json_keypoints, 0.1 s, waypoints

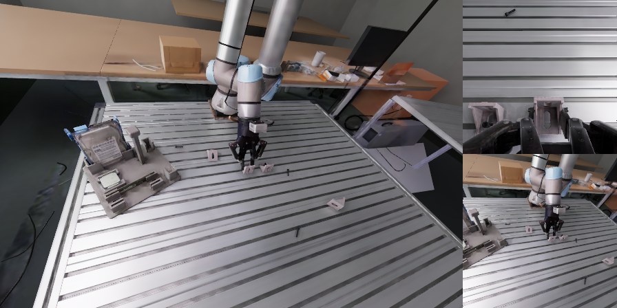R 387 -38 33, 51 0 -86, 0 -100 0, 35. Camera 721 -290 508, -61 32 -73, 29 94 17
{"arm": {"points": [326.6, -37.8, 136.9, 387.1, -10.3, 33.2, 387.3, -65.4, 33.4]}}

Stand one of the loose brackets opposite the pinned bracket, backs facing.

{"arm": {"points": [326.1, -39.0, 127.5, 386.6, -28.5, 23.9, 386.8, -48.9, 24.0]}}
